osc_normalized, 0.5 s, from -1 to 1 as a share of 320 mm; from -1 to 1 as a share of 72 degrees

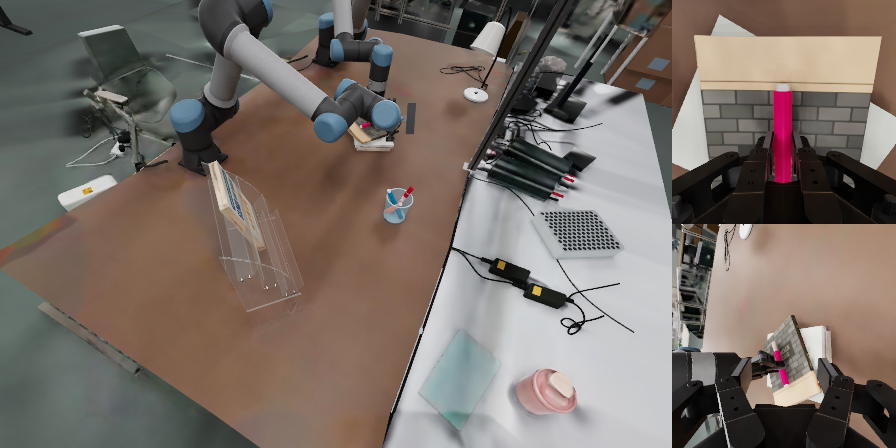R 645 -207 236, -11 81 -57, 32 -51 -80, 59. L 505 -14 82, 0 0 -100, -87 50 0, 15. Camera 861 -1165 856, -23 57 -79, 89 45 7

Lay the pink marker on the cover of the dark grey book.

[0.000, 0.000, 0.000, 0.000, 0.000, 0.000, -0.39, 0.000, 0.001, -0.001, -0.001, -0.001, 0.000, 0.15]
